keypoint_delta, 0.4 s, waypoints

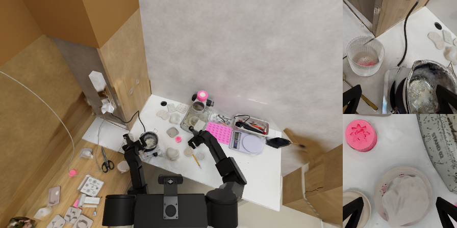R 178 1222 606, -29 92 28, 72 1 70, 96. L -225 1120 546, -1 61 79, 88 -37 30, 99. Camera 1268, 1 82 57, 100 -1 0

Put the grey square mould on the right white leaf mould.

R441470535495499512510495509 L501502499
